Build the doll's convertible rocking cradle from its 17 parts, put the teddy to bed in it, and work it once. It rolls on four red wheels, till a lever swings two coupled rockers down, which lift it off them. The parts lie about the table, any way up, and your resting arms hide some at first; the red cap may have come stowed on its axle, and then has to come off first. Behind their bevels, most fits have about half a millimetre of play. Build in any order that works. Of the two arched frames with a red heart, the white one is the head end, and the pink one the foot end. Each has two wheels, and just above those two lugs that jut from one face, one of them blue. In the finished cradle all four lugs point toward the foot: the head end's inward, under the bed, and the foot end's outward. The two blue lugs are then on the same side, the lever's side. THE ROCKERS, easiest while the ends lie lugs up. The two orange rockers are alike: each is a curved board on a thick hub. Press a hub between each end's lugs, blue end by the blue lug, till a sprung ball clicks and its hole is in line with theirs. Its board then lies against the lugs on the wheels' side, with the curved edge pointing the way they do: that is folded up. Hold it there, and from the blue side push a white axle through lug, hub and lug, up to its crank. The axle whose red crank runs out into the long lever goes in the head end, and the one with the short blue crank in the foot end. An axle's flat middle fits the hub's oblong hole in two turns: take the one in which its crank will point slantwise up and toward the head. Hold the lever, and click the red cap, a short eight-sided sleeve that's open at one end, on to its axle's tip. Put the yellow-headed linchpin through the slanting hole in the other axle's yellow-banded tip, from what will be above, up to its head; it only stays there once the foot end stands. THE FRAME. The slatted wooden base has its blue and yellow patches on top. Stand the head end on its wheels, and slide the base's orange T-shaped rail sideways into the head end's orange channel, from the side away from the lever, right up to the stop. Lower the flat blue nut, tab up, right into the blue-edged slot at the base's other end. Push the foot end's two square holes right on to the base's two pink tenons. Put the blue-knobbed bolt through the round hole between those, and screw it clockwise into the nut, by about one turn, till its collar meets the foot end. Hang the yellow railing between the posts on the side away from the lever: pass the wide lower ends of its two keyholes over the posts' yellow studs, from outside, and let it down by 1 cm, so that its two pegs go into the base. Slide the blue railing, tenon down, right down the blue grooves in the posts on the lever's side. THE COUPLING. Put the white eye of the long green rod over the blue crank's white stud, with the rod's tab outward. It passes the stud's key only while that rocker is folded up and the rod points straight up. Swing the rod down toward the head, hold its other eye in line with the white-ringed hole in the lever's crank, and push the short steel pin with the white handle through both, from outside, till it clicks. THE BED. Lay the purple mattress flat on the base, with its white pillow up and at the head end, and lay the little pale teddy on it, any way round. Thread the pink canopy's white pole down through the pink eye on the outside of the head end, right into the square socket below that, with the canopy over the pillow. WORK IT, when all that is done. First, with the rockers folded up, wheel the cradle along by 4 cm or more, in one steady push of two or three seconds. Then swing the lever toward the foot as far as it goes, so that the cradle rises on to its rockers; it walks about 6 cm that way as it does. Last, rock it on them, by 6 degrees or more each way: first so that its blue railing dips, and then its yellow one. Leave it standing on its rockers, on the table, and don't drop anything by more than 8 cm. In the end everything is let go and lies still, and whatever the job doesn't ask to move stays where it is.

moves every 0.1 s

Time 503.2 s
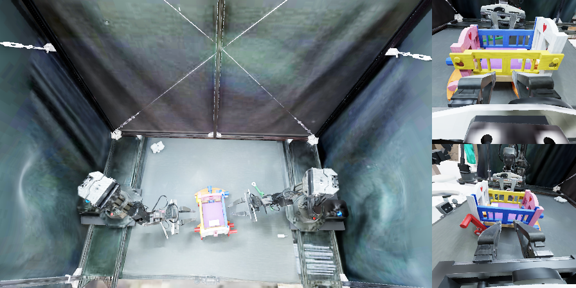C562 R522778308404522481479490597026 L485780303595527514485500599026

R493471515513503487500 L505494500
R492474516513503487500 L505494500
R495494527517505482500 L505494499
R498511537522507478500 L503497500
R507521541520509473500 L501499500
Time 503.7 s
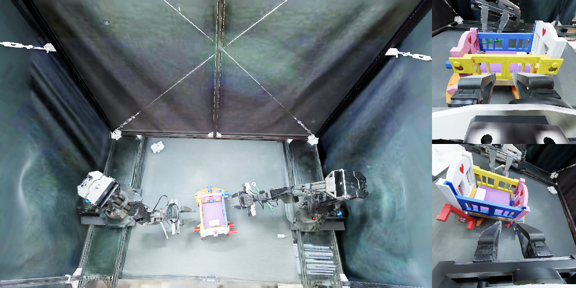C562 R523780319417556498478471593026 L486779303596526514485501599026

R513522539514511471500 L500499500
R522516536510513469500
R527512535510513469500
R534507529511507467500
R538503522510501466500
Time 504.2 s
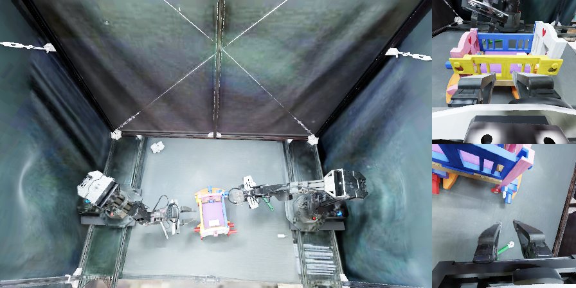C562 R538790334458588521473466590026 L486778303596526514485501599026

R542496511506495465500
R544491504502493464500
R546484496497492464500
R546479490493491465500
R535484490492493474500
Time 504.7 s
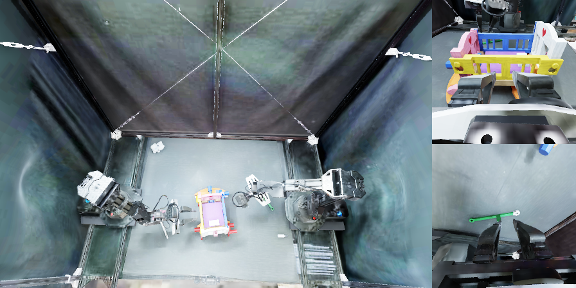C562 R561787334511598519447490584026 L486779303596526514485501599026

R523493492493495483500
R509501497496497493500
R500505500
R497504501
R497502501
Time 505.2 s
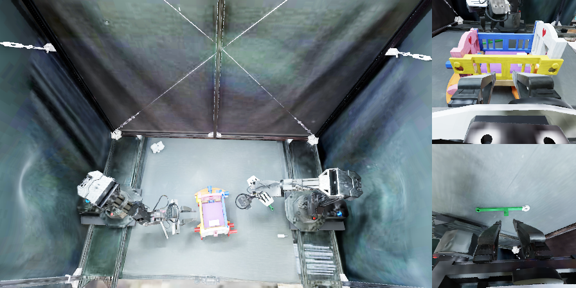C562 R566788333522596515444500583026 L486779303596526514485501599026

R498500501
R497499500
R497499500
R497499500
hold
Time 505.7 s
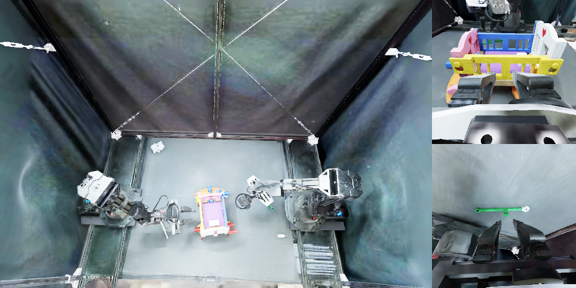C562 R566788333521597515444500583026 L486779303596526514485501599026

hold
hold
R502508502 L503501499
R504517503500501500500 L505501499
R507524505 L507501499500501501500
R508526505 L507504499
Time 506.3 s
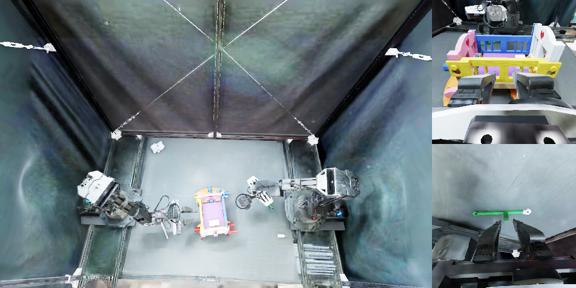C562 R567793334520597514444500583026 L488778302596526513486501599026

R507519504 L505504500
R504511502 L502504500
R503506501 L501503501
R503503500 L500503501
R503502500 L500503501
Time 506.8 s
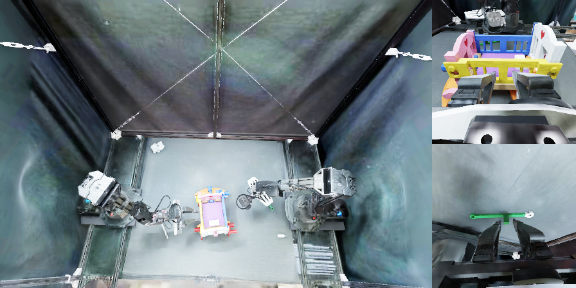C562 R568797334520597514444500583026 L489778302596526513486501599026

R502502500 L500503501
R502502500 L500503501
R502501500
hold
hold
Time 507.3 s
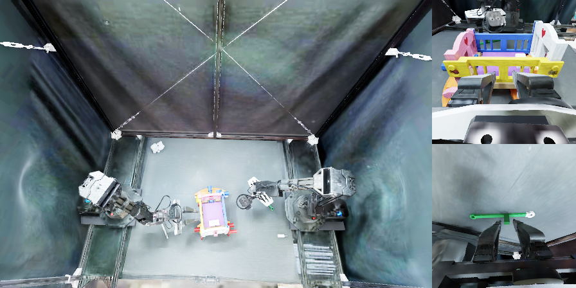C562 R568797335521597514444500583026 L489779302595527513486501599026

hold
R500502500499501500500 L501500500
R501503501 L502500500
R501505501 L503500501
R501505501 L504500500
R501505501 L504501500
R502505501 L503501500
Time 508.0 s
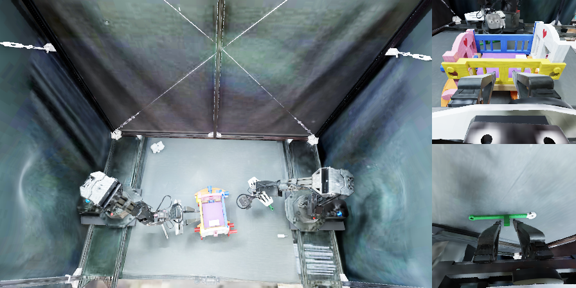C562 R569799335521597514445500584026 L490779303596526513486500599026

R502504500 L503502500
R500502500 L504502500
L505501499
L504501500
L502501500
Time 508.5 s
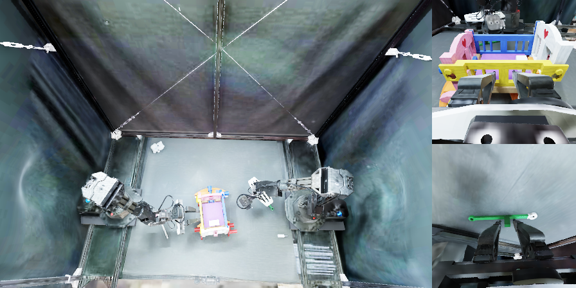C562 R569800335521597513445500584026 L492779303596526513486500599026

hold
hold
hold
R500500500500500500474 L501500499500501500474
R500500500500500500474 L500501500500500500474
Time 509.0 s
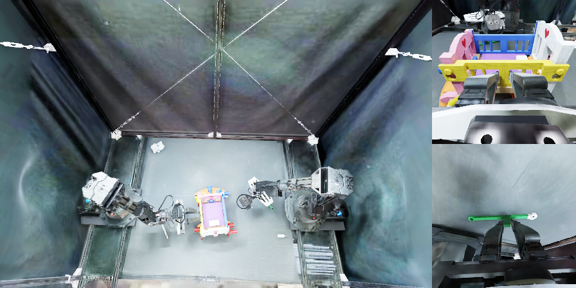C562 R569800335521597513445501584013 L492780303596526513487500599016

R500500500500500500486 L500501499500500500486
R500500500500500500487 L500500500500500500486
R500500500500500500487 L500500499500500500486
hold
R500488500
R500477501
R491468508503504506490
R481464516506508512490
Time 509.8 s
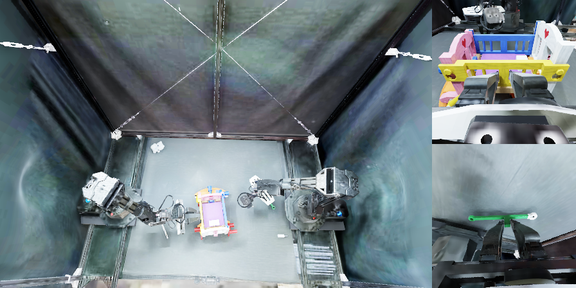C562 R569794336520597514447498585013 L492780303596526513486500599016

R470473534514518521490
R462482549520527528490
R457486556521530534490
R456484557521529537490
R455480552516527541490
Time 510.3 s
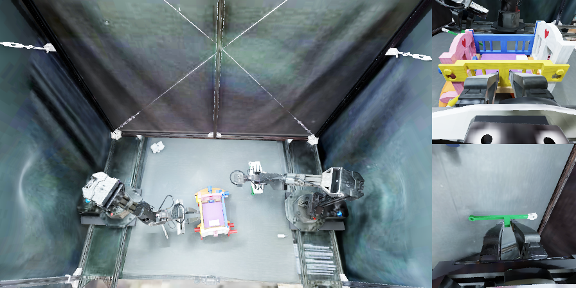C562 R554787357490591539498461592013 L492780303596526513486500599016

R456479545512525543490
R455478533503520544490
R454478522497514545490
R455480505490501541490
R455481491487489537490
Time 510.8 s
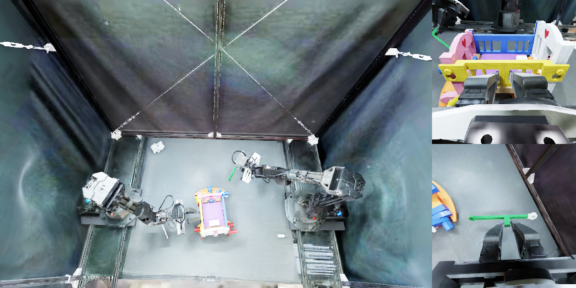C562 R537781368452574546543474586013 L492780303596526513486500599016

R463479483485488532490
R478484483486492522490
R484485477483490519490
R490489467474491517490
R497494459463494515490
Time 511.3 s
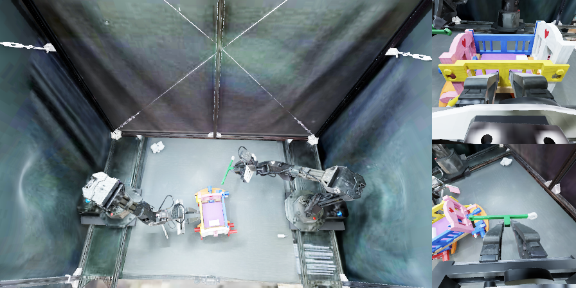C562 R526774358420558516534522591013 L492780303596526513486500599016

R503502451455493512490
R506508446450492511490
R508512448451492511490
R509513452454492510490
R511504462454495512490
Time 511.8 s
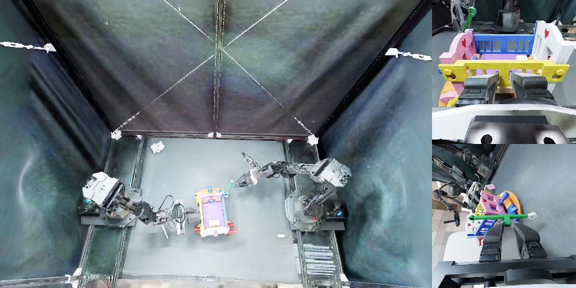C562 R528779338413542474520578559013 L492780303596526513486500599016

R513494470453498514490
R512485483456502516490
R510480492461505516490
R499485496475504511490
R490490497488502506490
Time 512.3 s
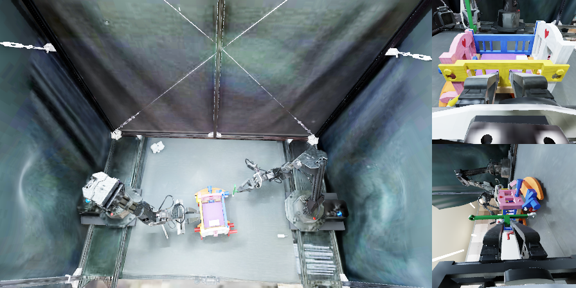C562 R532775330408503462502600503013 L492780303596526513486500599016

R487495497496501503490
R488495496
R492496498
R495497499
R497497500
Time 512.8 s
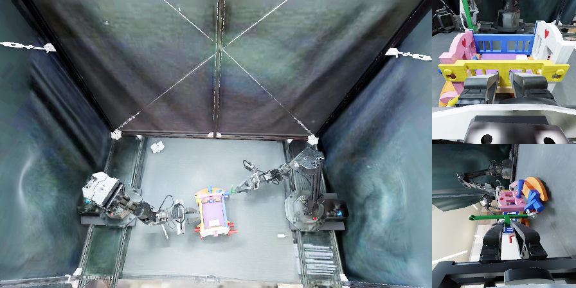C562 R529774330407500463501600498013 L492780303596526513486500599016

R498496498
R498496498
R498496498
R498496499
R499497500
R499498500
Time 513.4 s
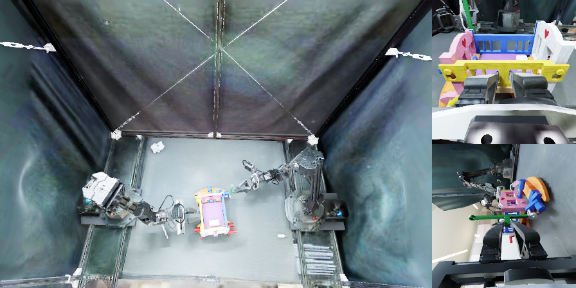C562 R528774329407499462500600498013 L492780303596526513486500599016

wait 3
R498499500
R497499498501499501490
R496499498501499502490
R497499499
hold
R500503500
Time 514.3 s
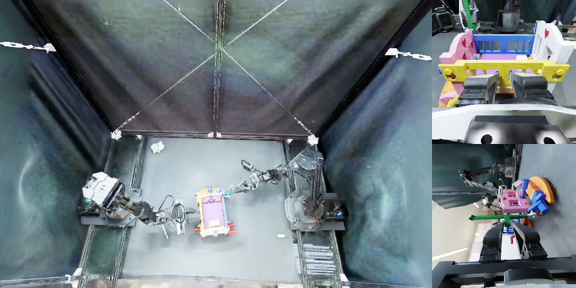C562 R527773329408498461498600499013 L492780303596526513486500599016

R500503500
R501502500
hold
hold
R500502500
R500502500
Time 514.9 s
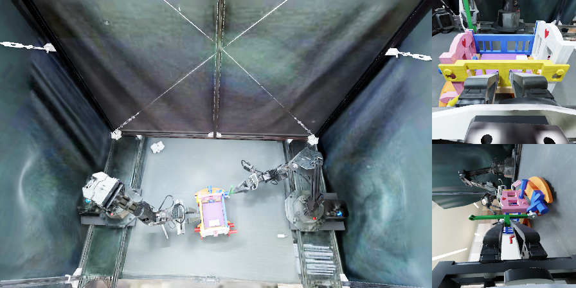C562 R527774329408498461498600499013 L492780303596526513486500599016

hold
R500501500
R499501500
R498500499
R497500499
R496500499
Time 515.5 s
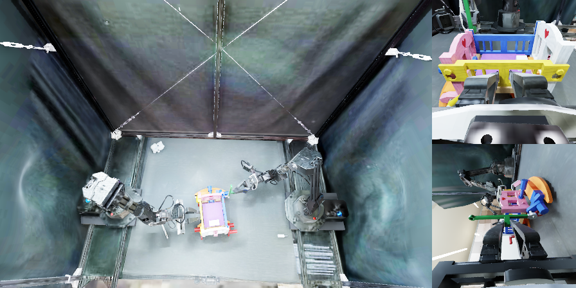C562 R527774329408498461498600499013 L492780303596526513486500599016

R495500500
R495500500
R496501500
R498501500
hold
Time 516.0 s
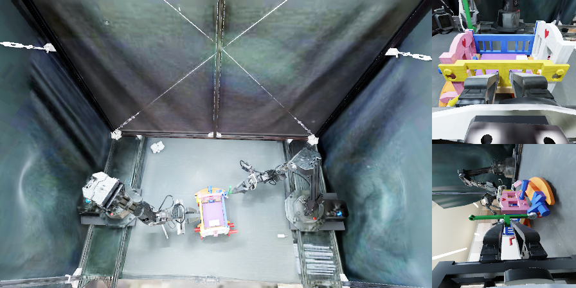C562 R525774328408498461498600500013 L492780303596526513486500599016

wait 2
R497500500
R496500500
R496500500
R496500500
R495500499
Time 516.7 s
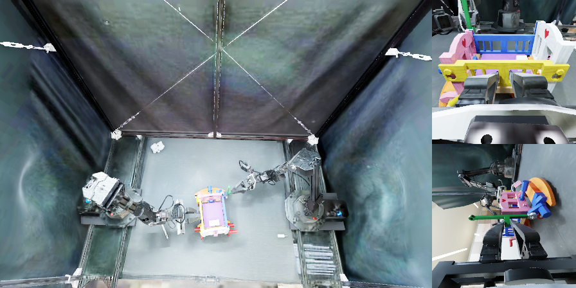C562 R524774328408498461498600500013 L492780303596526513486500599016

R495500500
R498500499
R499500500
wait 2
R500500497505500500490
R501500494509499501490
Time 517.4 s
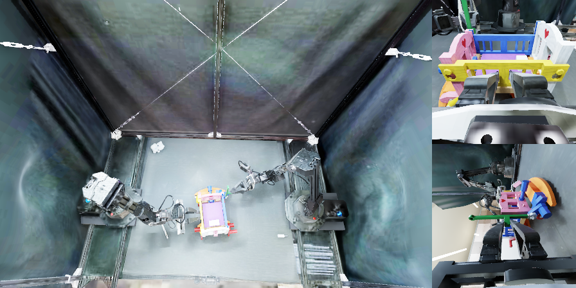C562 R523774328408498461498600500013 L492780303596526513486500599016

R502499491513499503490
R503500490514500503490
R503501489515500503490
R502501488516500502490
R503502488517500502490
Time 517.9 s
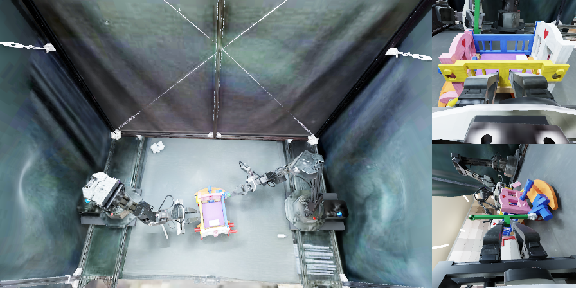C562 R524775324408504461494597523013 L492780303596526513486500599016

R503503488517500503490
R503504488517500503490
R503504489516501502490
R503505490516501502490
R503505490516500502490
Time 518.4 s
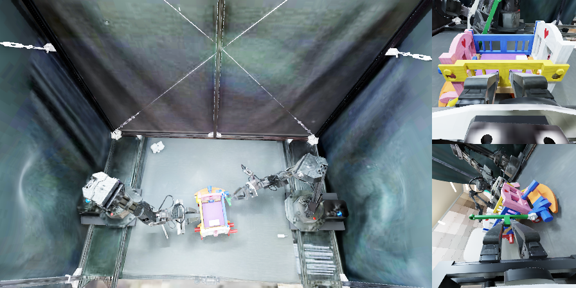C562 R524776320408509463490588547013 L492780303596526513486500599016

R503506490516500502490
R503506490516500502490
R503507491516501502490
R503507492515501501490
R503505494510501500490
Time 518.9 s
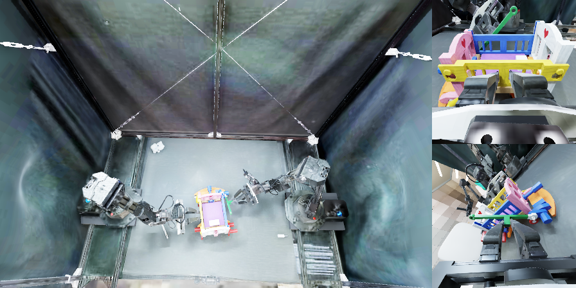C562 R524779317407514466487574567013 L492780303596526513486500599016

R503504494509500500490
R503506495510500501490
R503506495510500501490
R503506495509501501490
R503505496509501501490
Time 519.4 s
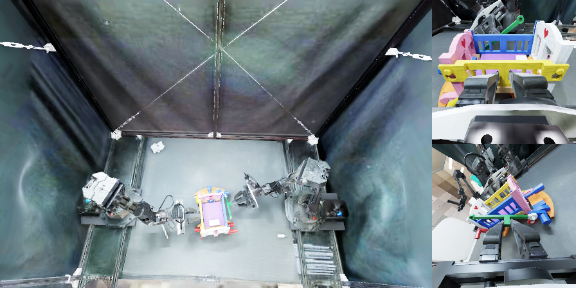C562 R525781315407517468486562577013 L492780303596526513486500599016

R503506496509500500490
R503505497507500500490
R503504497507500500490
R503505496508500501490
R503506497509501501490
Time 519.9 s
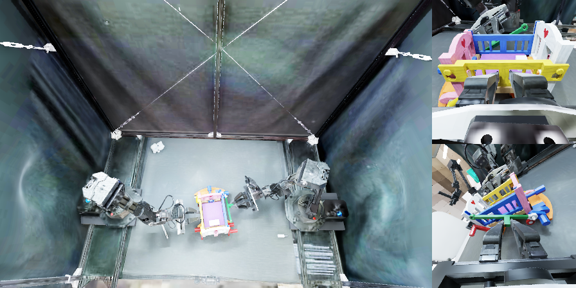C562 R525782314407520471484552584013 L492780303596526513486500599016

R503506497509501501490
R503506497510501501490
R503506498510500501490
R503506498510500500490
R503506498509500500490
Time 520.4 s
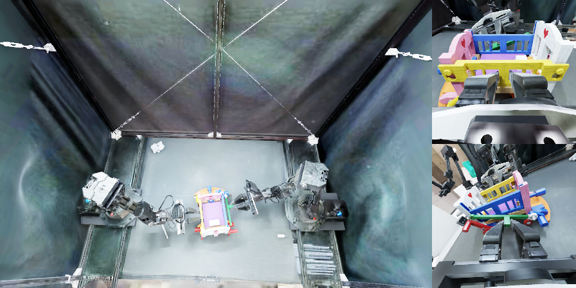C562 R525785313406522474484538591013 L492780303596526513486500599016

R503504499506501500490
R503501499
R503501500
R503501500
R503501500
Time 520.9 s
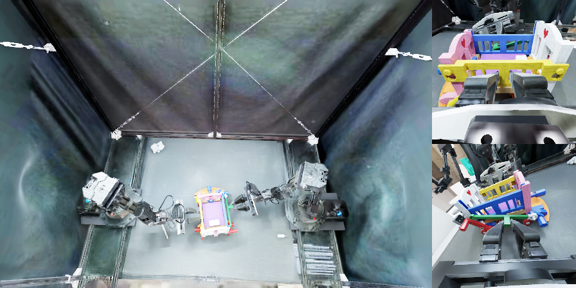C562 R525785313406523475484534593013 L492780303596526513486500599016

R503501500
R503501500
R503501499
hold
hold
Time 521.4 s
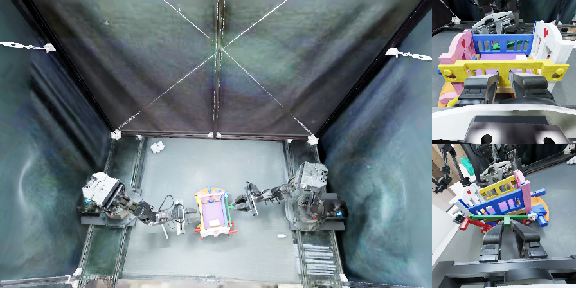C562 R525785313406523476484534593013 L492780303596526513486500599016

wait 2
R500501500501498500490
R500502500503497500490
R501504501506497501490
R501506501509497501490
R500504500506498501490
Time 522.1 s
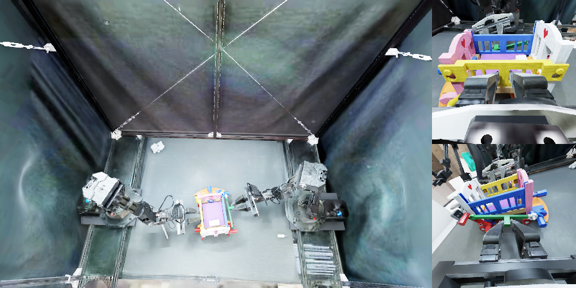C562 R526786312407524474480526594013 L492780303596526513487500599016

R499505500506499501490
R499505500507500501490
R499506500508500501490
R500506499506500501490
R500506499506500501490
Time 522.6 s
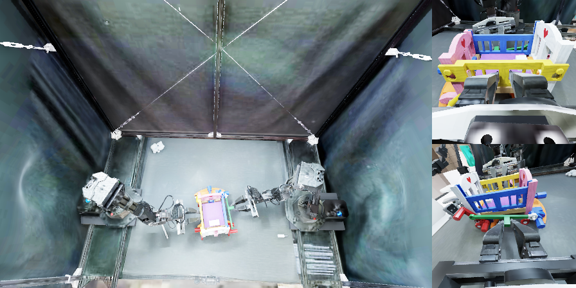C562 R526788312406525476479515597013 L492780303596526513486500599016

R500506499507500500490
R500506499507500500490
R500507498507500501490
R500505498505500501490
R500505499505500500490
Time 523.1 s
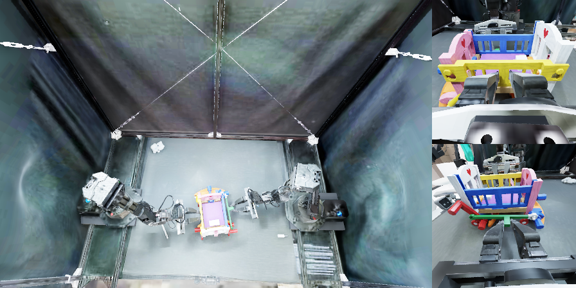C562 R526790312406525478479505598013 L492780303596526513486500599016

R500505499506500500490
R500506499506500500490
R500505499505500500490
R500504498503500500490
R501503499
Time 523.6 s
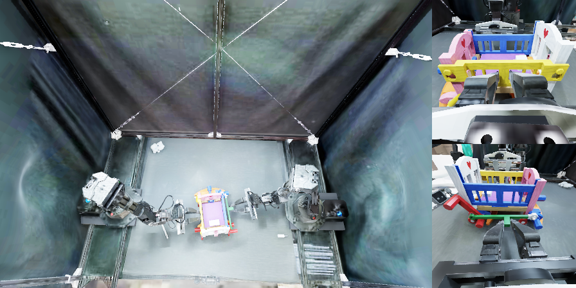C562 R526791312405526481480497598013 L492780303596526513486500599016

R500502499
R501502499
R501503499
R501502499
hold
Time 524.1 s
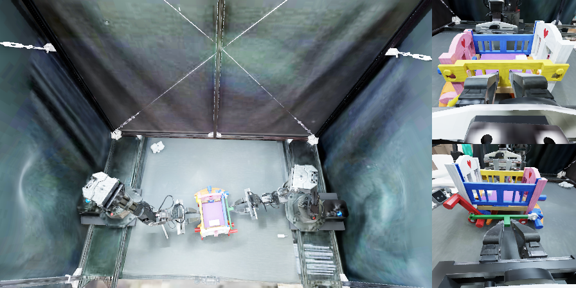C562 R526792312405526481479497598013 L492780303596526513486500599015

hold
hold
R500500500500500500515
R500501500500500500515
R500500500500500500512
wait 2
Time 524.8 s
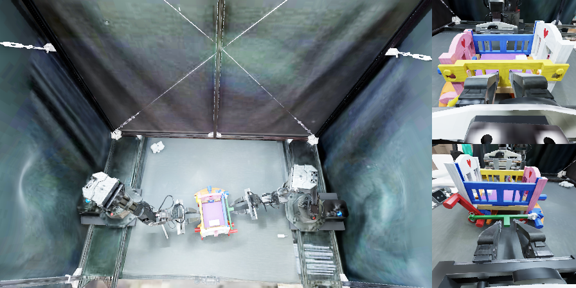C562 R526792312406527481479497598026 L492780303596526513486500599015

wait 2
R511496502
R522493505
R523476504499499501500
R518463501497497502500
R510450500499497501500
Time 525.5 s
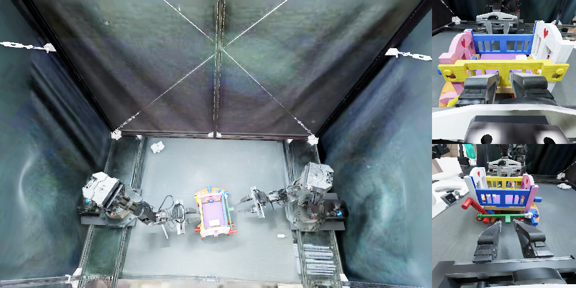C562 R533783312406526478477499597026 L492780303596526513486500599015

R506445502503499499500
R501455510515501497500
R499469517525501496500
R491486523534500495500
R486497524539499494500
